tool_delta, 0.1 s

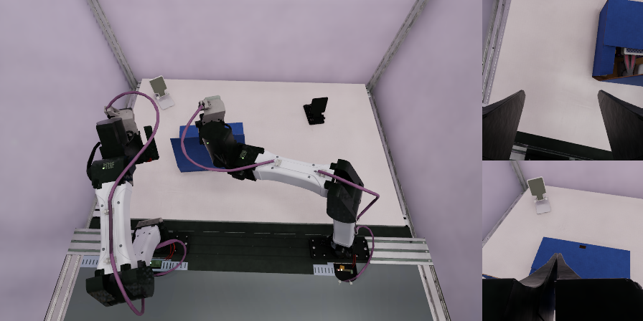R -111 646 508, -35 12 93, 94 9 34, 0. L -317 698 431, -15 63 76, 98 -1 20, 83. Camera 930, 0 87 49, 100 0 0

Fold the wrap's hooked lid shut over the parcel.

R473502503499495496500 L500500500500500500501
